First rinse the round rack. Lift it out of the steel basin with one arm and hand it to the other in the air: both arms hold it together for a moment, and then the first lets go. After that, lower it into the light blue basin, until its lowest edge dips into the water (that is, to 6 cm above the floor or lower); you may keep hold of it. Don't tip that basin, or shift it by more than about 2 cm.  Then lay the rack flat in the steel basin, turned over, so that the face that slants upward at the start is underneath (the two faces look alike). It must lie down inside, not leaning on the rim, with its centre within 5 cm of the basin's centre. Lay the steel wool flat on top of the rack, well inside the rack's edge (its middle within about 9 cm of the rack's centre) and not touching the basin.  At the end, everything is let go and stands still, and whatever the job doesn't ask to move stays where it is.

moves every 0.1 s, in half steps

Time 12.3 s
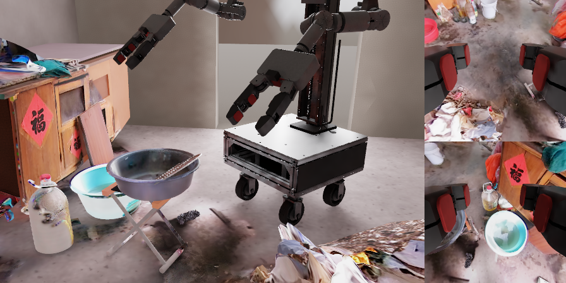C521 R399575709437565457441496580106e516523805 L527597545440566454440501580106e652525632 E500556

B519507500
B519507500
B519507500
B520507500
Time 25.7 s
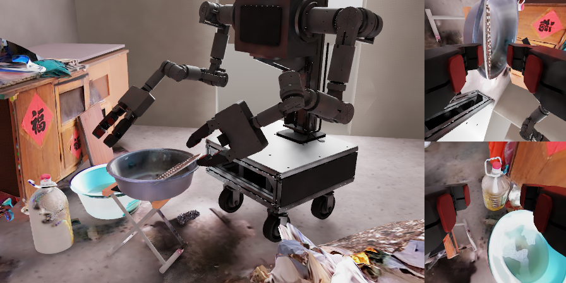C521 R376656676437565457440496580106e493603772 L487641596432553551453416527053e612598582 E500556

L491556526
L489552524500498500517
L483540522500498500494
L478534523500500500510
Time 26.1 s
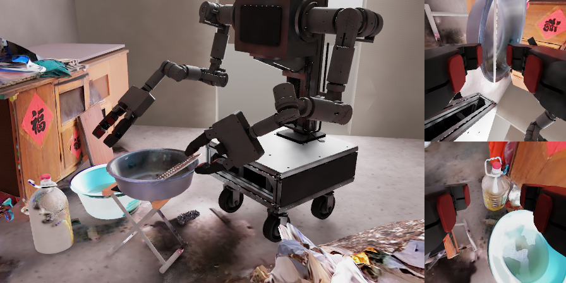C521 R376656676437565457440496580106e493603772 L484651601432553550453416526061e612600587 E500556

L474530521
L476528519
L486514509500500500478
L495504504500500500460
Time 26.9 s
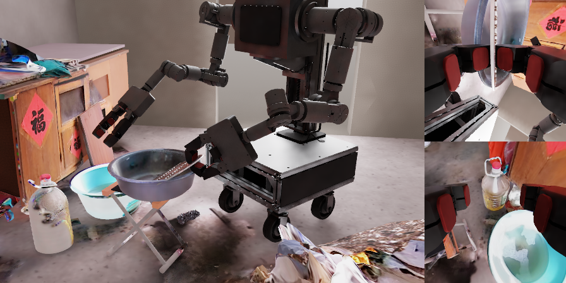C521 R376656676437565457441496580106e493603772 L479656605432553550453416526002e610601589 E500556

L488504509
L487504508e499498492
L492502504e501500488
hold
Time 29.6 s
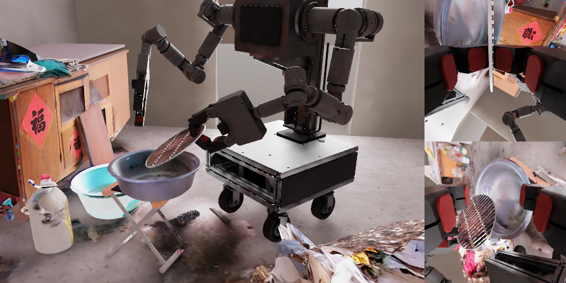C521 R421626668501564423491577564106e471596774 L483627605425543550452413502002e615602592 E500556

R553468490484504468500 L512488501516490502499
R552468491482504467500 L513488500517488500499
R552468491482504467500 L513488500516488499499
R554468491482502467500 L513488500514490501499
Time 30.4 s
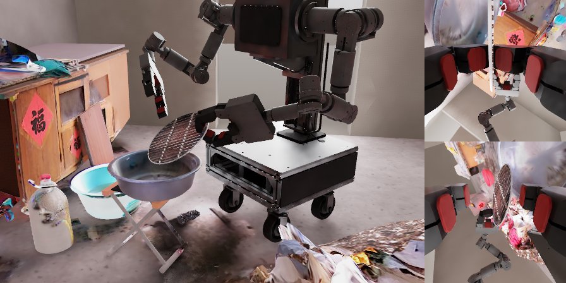C521 R443612664521537410533584542106e481601774 L487622605417531546455414475002e623604602 E500556

R546472492484502471500 L507492500509494502499
R535480494488502479500 L507494500507496500499
R526486495492502484500 L504496501506496499499
R514492498496500492500
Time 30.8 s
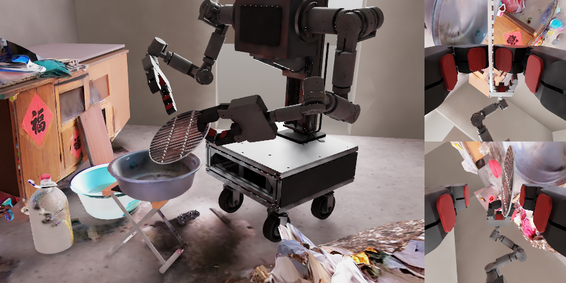C521 R450608663524527407546582536106e486603774 L488621605416529545455416471002e626605604 E500556

R503498500
hold
hold
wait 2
R507516490500502497461
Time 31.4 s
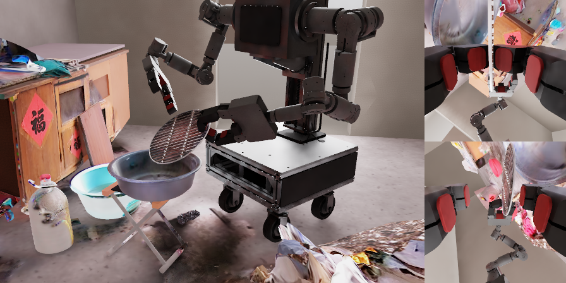C521 R450608662524527407546581535076e487603773 L488621605416529545455416470002e626605605 E500556

R516532479500502497461
R522544471497502498510
R526550469497502498493
R525548466498504496500
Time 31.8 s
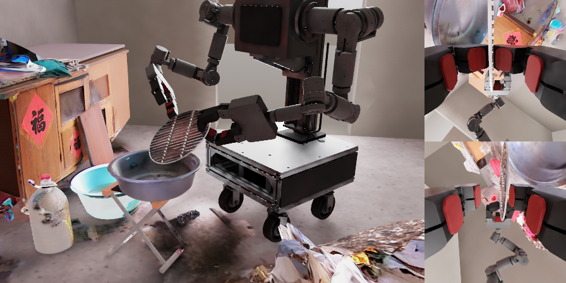C521 R454617657523524406549581533067e494605771 L488621605416529545455416470002e626605605 E500556

R522542461500502497496
R521534458500500497489
R517526458498500499508
R516520459500502500490
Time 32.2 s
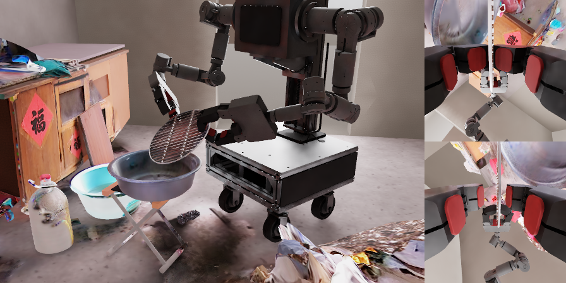C521 R458623648523524405550580532047e500605767 L488621605416529545455416470002e626605605 E500556

R513516462
R510510477500500500482e502500504
R502504491500500500466e495500514
R498502499501500498494
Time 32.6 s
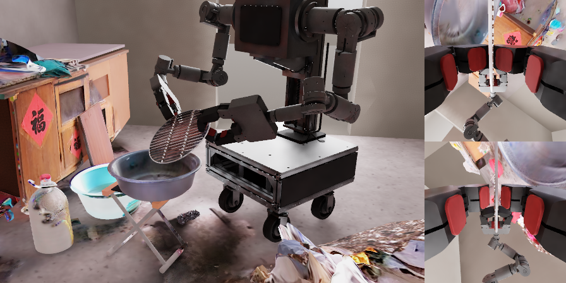C521 R460625644523524406549581532012e501605766 L488621605415529545455416470002e626605605 E500556

R500500500500500500488
R502502494
R502504491
R500504490
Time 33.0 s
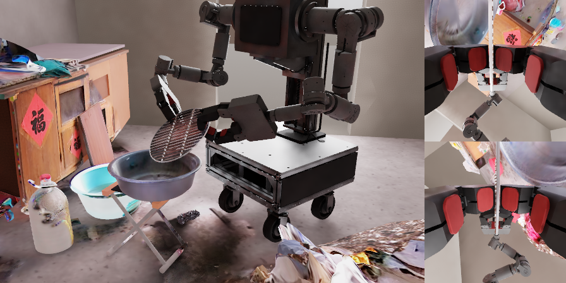C521 R461625642523524406550580532002e501605766 L488620606416528546456416470002e626605605 E500556

R502504491e494500511
R502502494e495500514
hold
hold
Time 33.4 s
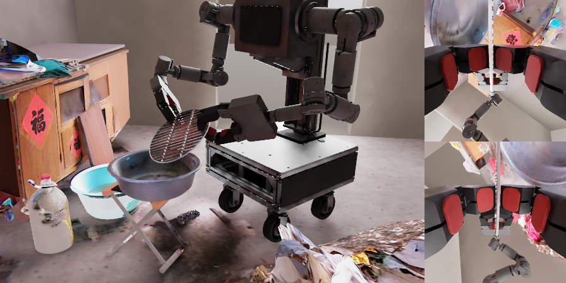C521 R460625641523524406550580532002e501605767 L488620606415528545456416470002e626605605 E500556

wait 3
L500500500500500500540
L500500500500500500540
L500502500500500500540
L500502500500500500540
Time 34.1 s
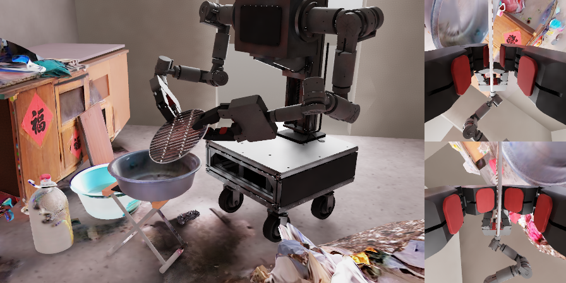C521 R460626642522524406550580532002e501605767 L488621606415529545455416470059e626605605 E500556

L500502500500500500540
L500500500500500500532
L500500500500500500531
L500502500500500500508
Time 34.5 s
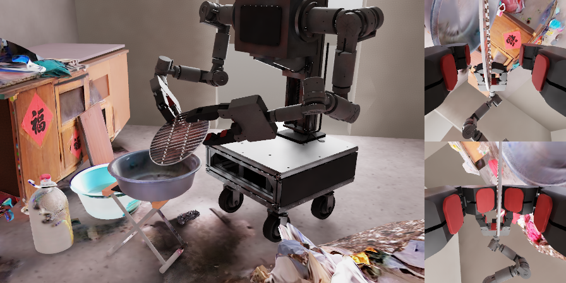C521 R460626642522525406550580533002e501605768 L488620606415528545456416470106e627605605 E500556

hold
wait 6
L516494492
L531490486
L550484473
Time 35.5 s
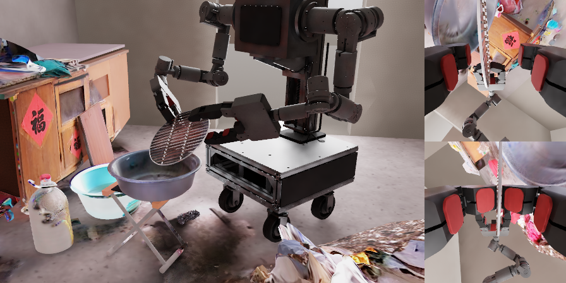C521 R460626642522525406550580533002e501605768 L492618602415528544456415470106e629604604 E500556

L565480466
R486498515501504498499 L578474459
R474494528502508494499e498500529 L587470458
R457488548504514488499e498500539 L582472461
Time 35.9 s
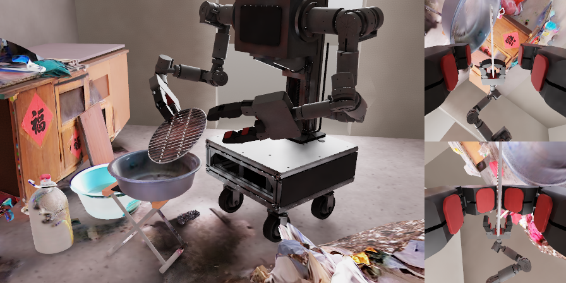C521 R457625646520525405554578532002e501605771 L509614593415529544455416469106e632604601 E500556

R442486564507518488499 L572472464
R432482574508522486499 L555478474
R428482579508524483499 L540486480
R429482581508524483499 L523494490e515498486
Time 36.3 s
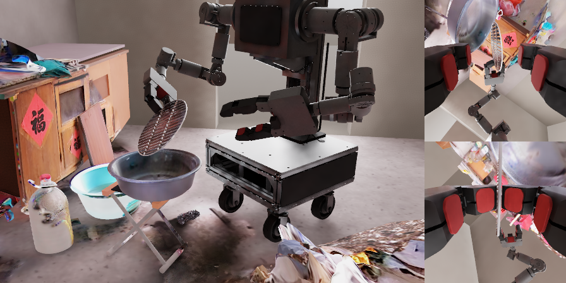C521 R443621661507528404567570526002e501605779 L519609588415528544456415469106e631603600 E500556

R429482581508524483499 L507498498
R427484580509524482499
R426486582509526482499
R426490582509528482499
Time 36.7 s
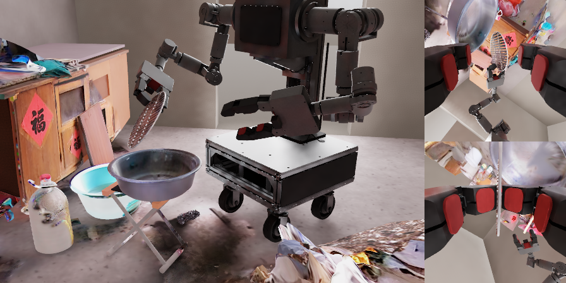C521 R428617678494534406579559516002e499603787 L520609588415528544456415470106e631603599 E500556

R426494582510530480499
R429498577510530480499 Le482502501
R432502574510530480499 Le478502503
R437506570510530480499
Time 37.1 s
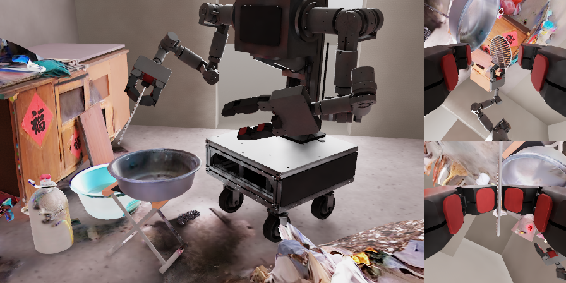C521 R413617693480543412589545501002e497601793 L520609589415528545456416470106e630603600 E500556

R439508567511530478499
R443512562511528478499
R446516562510528480499
R449518554510530480499
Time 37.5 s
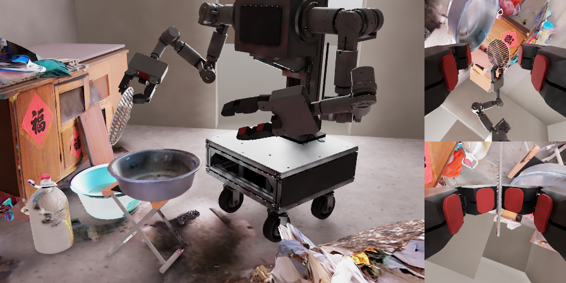C521 R402620707469554422594530484002e493599797 L520609589415528545456415470106e629603600 E500556

R453520552510530480499 Le479500502
R454522551510530480499e474488515 Le478500503
R454524551511530478499e468486513
R454524551511530478499
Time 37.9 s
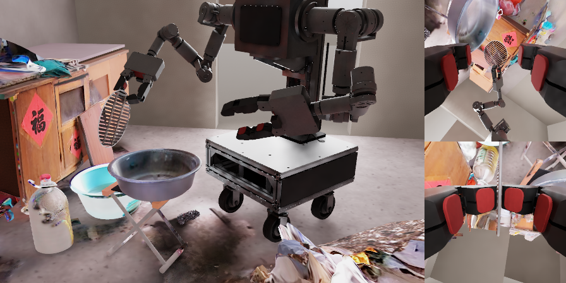C521 R393625718463565434592517465002e486597799 L520609588415528545456415470106e627603600 E500556

R453522550510530480499
R453522550510530480499
R453522550510530480499 Le479500502
R454528548510530480499 Le476500502
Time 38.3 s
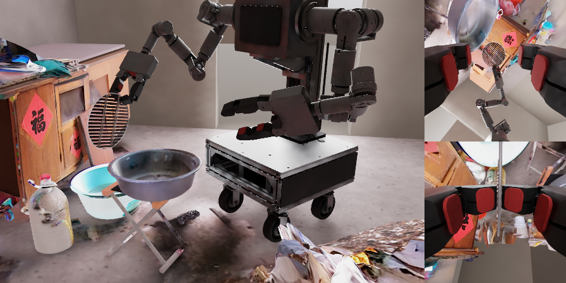C521 R384630728460575447584507446002e476594798 L520609588415528545456415470106e625603600 E500556

R457532548510530480499
R460554543510528480499
R464574538510528480499
R476586525509522484499
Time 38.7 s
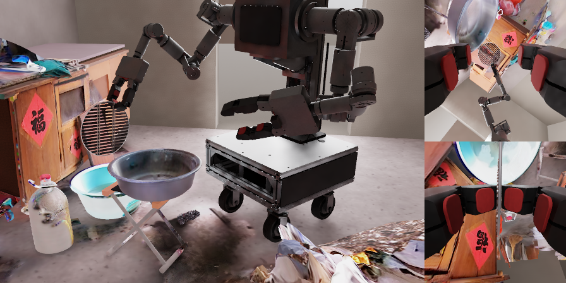C521 R376642737462584462572500430002e470592794 L520609588415528545456415470106e624603601 E500556

R486590512506516489499
R494572505503510492499
R499554502502506497499e516516479 Le482500501
R498528499e512512484 Le483500500
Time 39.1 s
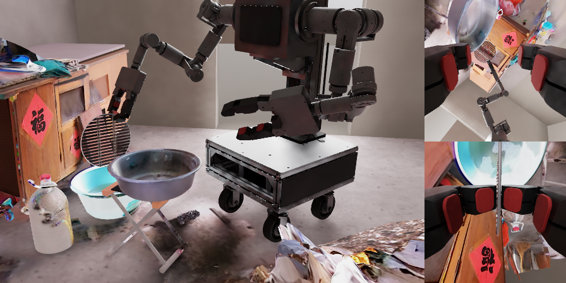C521 R376656737464587466567499426002e472594790 L520609588415528545456415470106e623603601 E500556

R498508499
hold
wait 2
R500518500
R499538502
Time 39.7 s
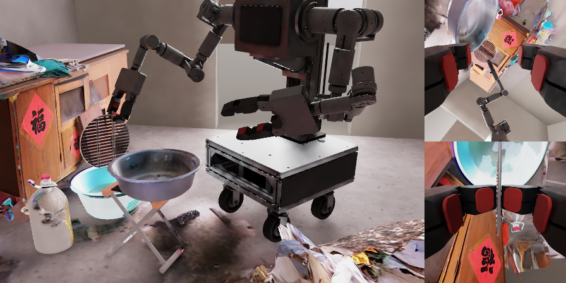C521 R375658737463587466567499426002e474595789 L520609588415528545456415470106e622603601 E500556

R499564502
R502584501
R501598498
R500606500500502500499
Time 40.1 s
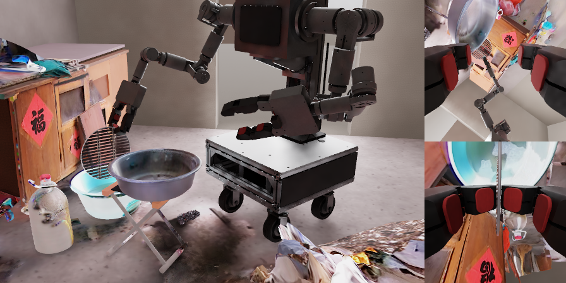C521 R375676737463587466567499426002e480598788 L520609588415528545456415470106e622603601 E500556

R500606500
R500602500e515512476
R498588499e508510476
R500574497
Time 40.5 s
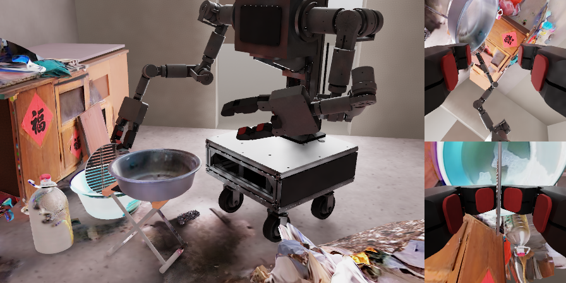C521 R376697738464587467566499425002e484600785 L520609588415528545456415470106e622603601 E500556

R500568497
R498564499
R498554499
R498546499
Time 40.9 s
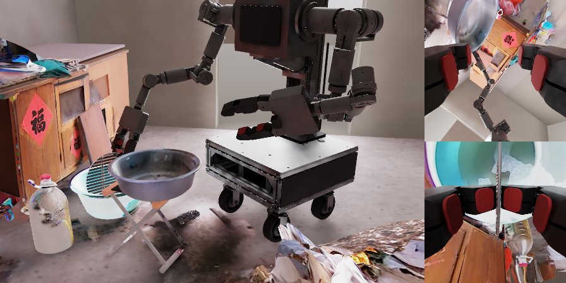C521 R376710738464587467566499425002e484601783 L520609588415528545456415470106e622603601 E500556

R500528500
R497506500
hold
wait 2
R500480500
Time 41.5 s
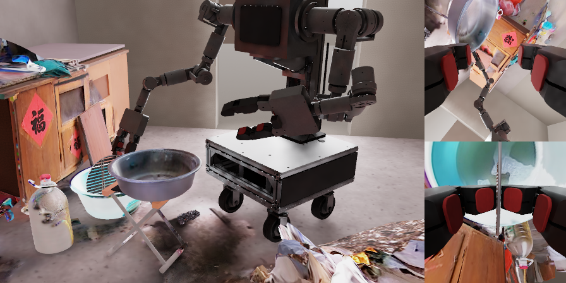C521 R376711738464587467566499425002e483601783 L520609588415528545456415470106e622603601 E500556

R501460498
R500434500
R502414501
R502400501500500497499
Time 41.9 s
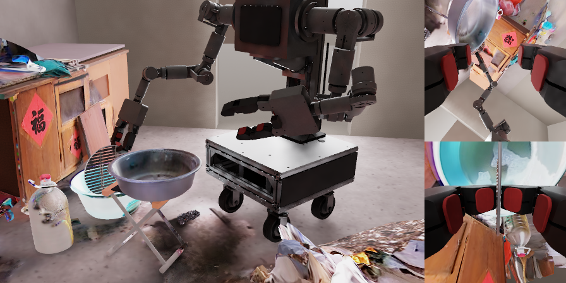C521 R376695737464587466566498425002e483600785 L520609588415528545456415470106e622603601 E500556

R500392500
R500390503496502495499
R500388503493502490499
R500388503488502483499e427470498
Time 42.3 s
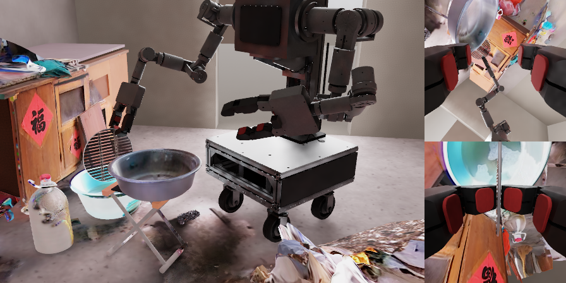C521 R376672737469588463565491425002e475596787 L520609588415528545456415470106e622603601 E500556

R499386502483504480499e415460494
R497392498478506476499
R498400499475506474499
R498404499474506471499
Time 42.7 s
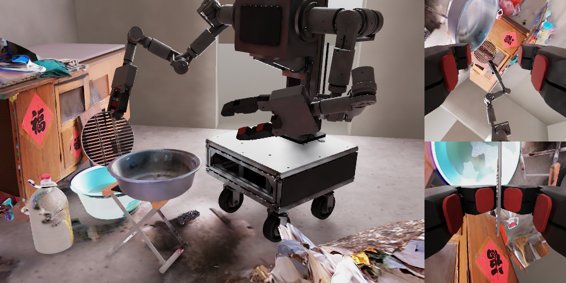C521 R376651737483585450559468426002e457585787 L520609588415528545456415470106e622603601 E500556

R496406499474506471499
R500408493473506472499
R507410488475506474499
R523416472476506472499
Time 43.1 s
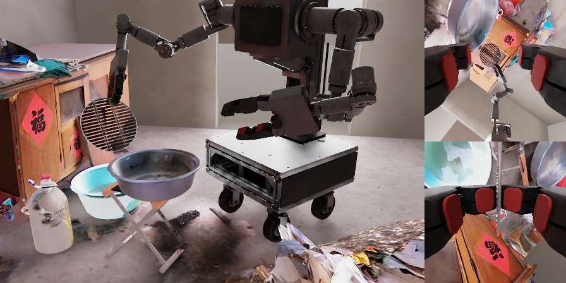C521 R377632735497576436546444431002e443569789 L520609588415528545456415470106e622603601 E500556

R533420460474506471499
R550438443476506472499
R561448428478506476499
R571470418484502481499
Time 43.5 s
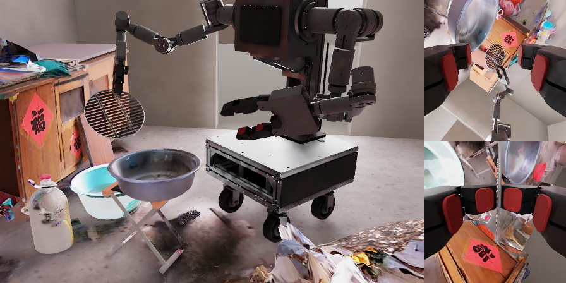C521 R387619722507565424531426440002e442568787 L520609588415528545456415470106e622603601 E500556

R575484416486502485499
R576494415488502486499e546570475
R578500416490502487499e548566473
R578500413491500488499
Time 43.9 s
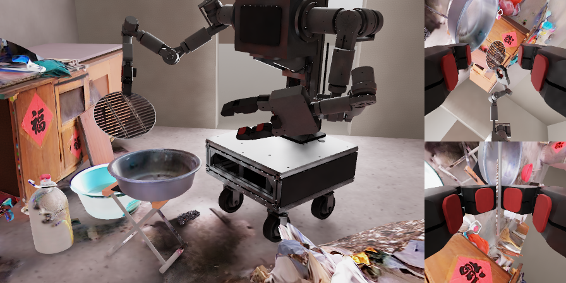C521 R403618705512558419522419446002e450581780 L520609588415528545456415470106e622603601 E500556

R578500413491500488499
R579498414488502489499
R578498416488502489499
R576502415491502488499
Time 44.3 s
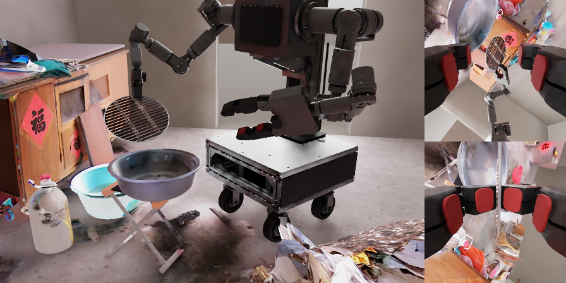C521 R419618687515551415515414451002e461591770 L520609588415528545456415470106e622603601 E500556

R575504414493502490499
R569520412496502489499
R563534412499502492499
R550558420506502495499
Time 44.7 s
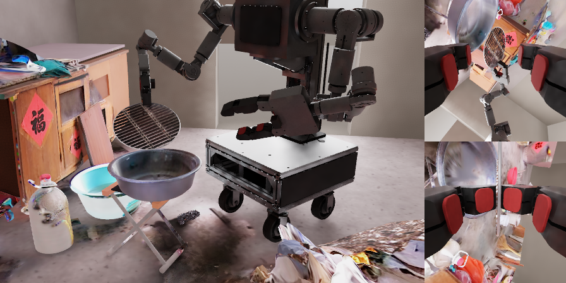C521 R432622669517548414509412453002e473598760 L520609588415528545456415470106e622603601 E500556

R539574424511500498499
R525582436514500501499
R517582448516500502499
R509566462513500502499
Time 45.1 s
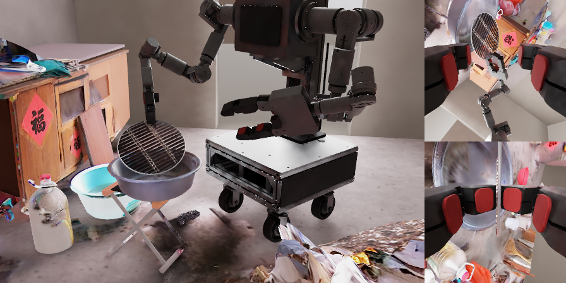C521 R437639657516557419508418444002e481600753 L520609588415528545456415470106e622603601 E500556

R506548472510500503499
R502526487
R501508496
hold
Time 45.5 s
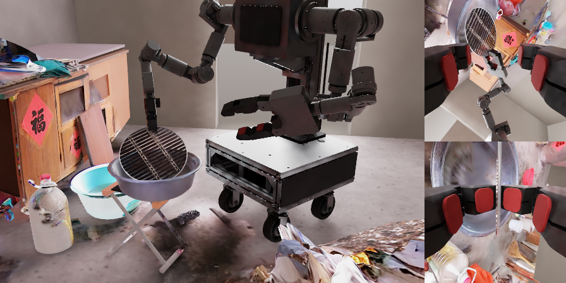C521 R438644654517560422509420441002e483600751 L520609588415528545456415470106e622603601 E500556

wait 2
R503518492
R505534484
R506552475
R508562469
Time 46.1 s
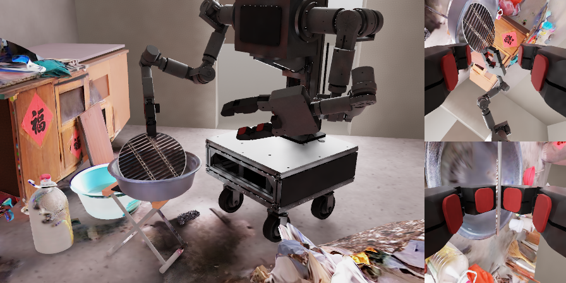C521 R437651650516560421510420441002e485600751 L520609588415528545456415470106e622603601 E500556

R508554473504500501499
R504542481506500502499e504504508
R505540486509500502499e502502511
R503538490513500502499
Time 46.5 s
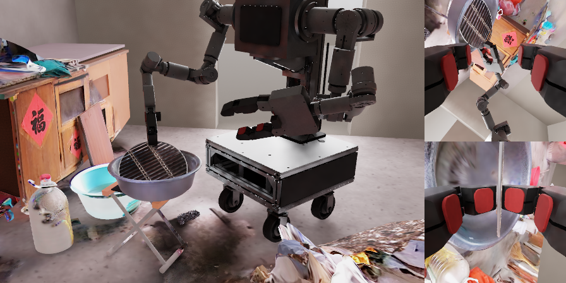C521 R439659646515563424511423438001e486600751 L520609588415528545456415470106e622603601 E500556

R502532497515500504499
R500526500516500502500
R499520504518500503500
R500514507519500504500e483494500
